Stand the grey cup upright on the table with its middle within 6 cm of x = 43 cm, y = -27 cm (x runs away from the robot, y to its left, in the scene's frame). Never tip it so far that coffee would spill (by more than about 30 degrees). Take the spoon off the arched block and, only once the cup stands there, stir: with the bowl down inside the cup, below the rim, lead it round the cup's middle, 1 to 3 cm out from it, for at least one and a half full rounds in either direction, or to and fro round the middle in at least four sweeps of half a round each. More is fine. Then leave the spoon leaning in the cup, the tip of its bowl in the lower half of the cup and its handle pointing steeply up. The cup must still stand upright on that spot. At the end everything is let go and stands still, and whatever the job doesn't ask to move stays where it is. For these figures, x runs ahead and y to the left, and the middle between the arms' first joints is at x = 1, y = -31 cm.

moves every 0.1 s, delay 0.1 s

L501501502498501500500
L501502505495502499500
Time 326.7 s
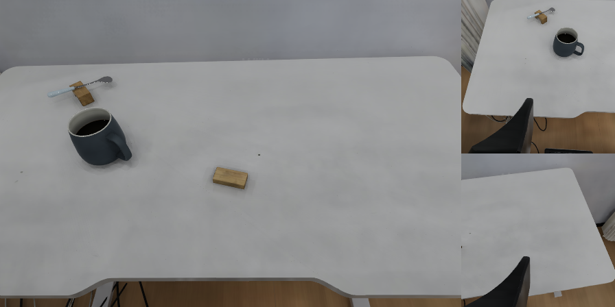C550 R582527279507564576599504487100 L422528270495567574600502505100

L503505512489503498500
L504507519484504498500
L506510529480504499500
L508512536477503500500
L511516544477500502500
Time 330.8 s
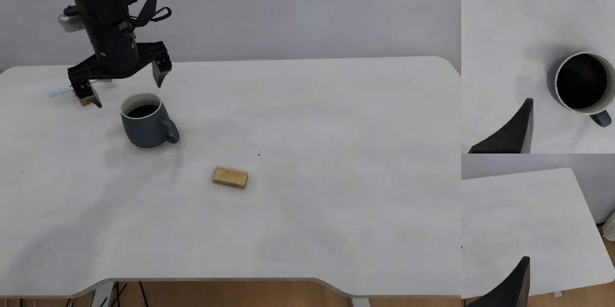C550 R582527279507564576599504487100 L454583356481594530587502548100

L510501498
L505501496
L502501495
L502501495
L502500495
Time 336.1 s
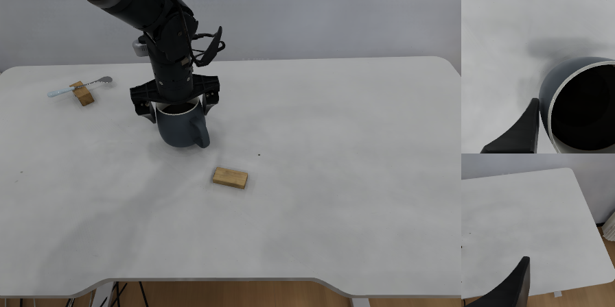C550 R582527279507564576599504487100 L475597356489595529598505520090

L542503501503514499490
L529504504503509498490
L522501508504506497490
L517497511504504497490
L514499508503503498490
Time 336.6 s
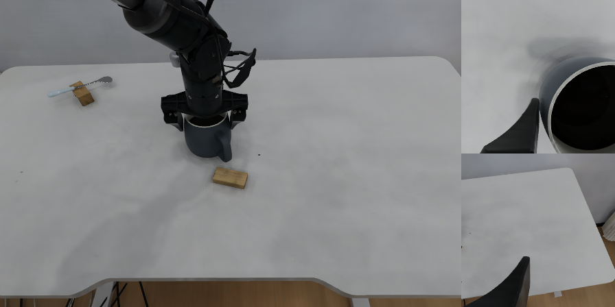C550 R582527279507564576599504487100 L486603355494595530600505506090

L511499506503502499490
L509500504
L508500503
L507500502
L507500502
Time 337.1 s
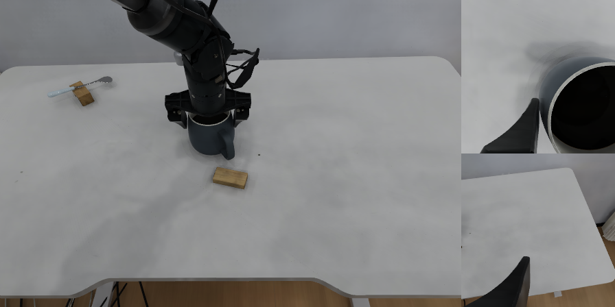C550 R582527279507564576599504487100 L487603356494595532600505504090

L507500502
L507500502
L507500502
L506500501
L505500500
L504500500
L503500500
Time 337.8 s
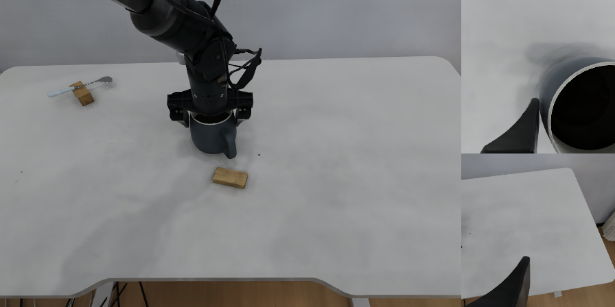C550 R582527279507564576599504487100 L488603357495594533600504503090

L502500499
hold
hold
L501500499499500499514
L501500499499500499511
